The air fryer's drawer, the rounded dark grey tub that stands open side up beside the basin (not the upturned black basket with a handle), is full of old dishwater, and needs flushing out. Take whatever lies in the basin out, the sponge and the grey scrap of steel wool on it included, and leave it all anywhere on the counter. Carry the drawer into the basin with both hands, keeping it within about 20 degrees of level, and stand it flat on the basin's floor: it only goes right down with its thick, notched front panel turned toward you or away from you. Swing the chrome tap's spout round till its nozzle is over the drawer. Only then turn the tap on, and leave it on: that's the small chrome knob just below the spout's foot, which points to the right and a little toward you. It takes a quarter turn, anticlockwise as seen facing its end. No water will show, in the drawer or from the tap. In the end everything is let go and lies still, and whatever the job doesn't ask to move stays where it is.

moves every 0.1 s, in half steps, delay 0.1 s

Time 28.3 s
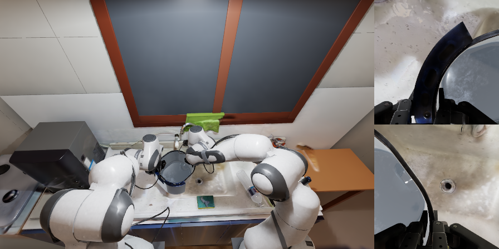C546 R513756393499600494597502524011e579631316 L453753374498600498585503553033e437620278

R563488554510462503490 L593498477502458498490
R561488558510460503490 L594500479502456498490
R558490562510460503490 L596500479502454498490
R554490562510460503490 L596500481502454496490
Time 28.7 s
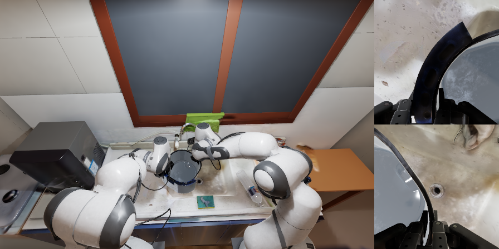C546 R522757400498600494591504541011e582631317 L466752370497600498574504567033e439619277

R552488561510460501490 L598500483500454496490
R550488563510460499490 L602502488500454496490
R550488563510462499490 L601502492500456496490
R552490563510462497490 L607504496500456496490
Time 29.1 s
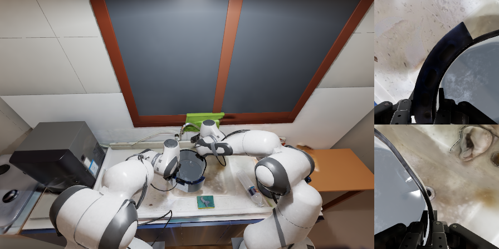C546 R528757406497600494582506558010e585633320 L479752366496600499560503580033e442620277

R554492564510462497490 L611504499498456496490
R554492562510462497490 L610506501498458496490
R548498561508460497490 L612510503498456496490
R544502561508458497490 L612514503496456496490
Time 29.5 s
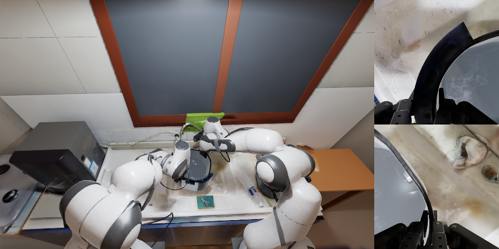C546 R534757412496600494572507570010e587634323 L491752365496600500546502589033e444620279

R539504558509460495490 L604518504496456496490
R537526552511468495490 L594540509496464496490
R538544546511474495490 L583560512496472496490
R534544539510482497490 L565560516498480496490
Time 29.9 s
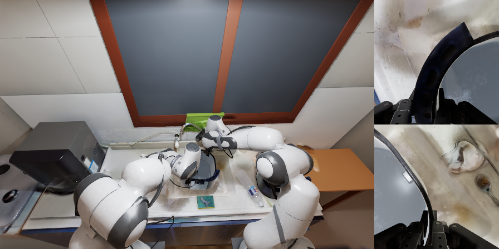C546 R539761417497600493557508582010e590638328 L506756363498600499528502596033e449622285

R525560535512488497490 L544576518498486498490
R517570532512492497490 L526586519498490498490
R511566529514494497490 L516582520498492498490
R507572527514494497490 L512590517498492498490
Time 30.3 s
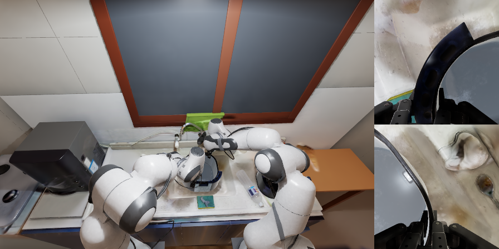C546 R542772418497600491554509583010e591643333 L510767363498600498525502597033e453625294

R503572528514496497490 L508590519500492498490
R503564528514498497490 L506582519500492500490
R503556528515498495490 L506576519500494500490
R503546528515500495491 L506566519500494500490
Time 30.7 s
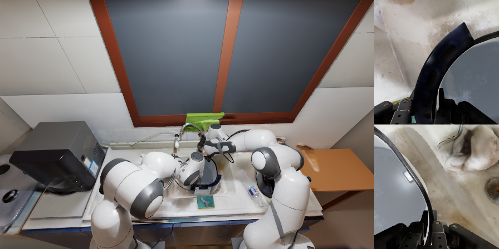C546 R542784418497600491553510584010e591649338 L511778363498600498525503597033e456629302

R503534528517500496491 L506554519500494498490
R503526526517500496491 L506546517500494498490
R503518526517500496491 L506538517500494498490
R502514524515500495491 L505532515500494500490
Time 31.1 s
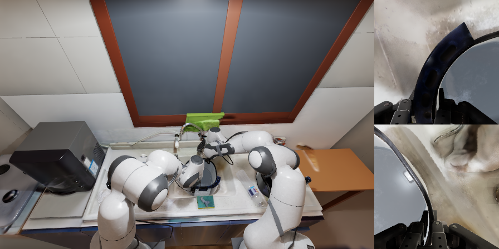C546 R542791418497600491553509584010e590653341 L511785363499600498525502597033e459632307

R502512522515500495490 L505530513500494500490
R502508520515500495490 L505526511498494500490
R502510516515500495490 L505526509498494500490
R503512514514500497490 L503528506498494500490
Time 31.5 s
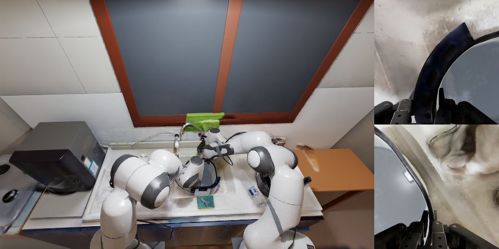C546 R542793419497600492553508584010e590654342 L511787364499600499525502597033e460634309

R501512514512500497490 L504530504498494500490
R501510512512500497490 L504526502498494500490
R501506510512500497490 L504522500498494500490
R501502508512500497490 L502518500498494502490
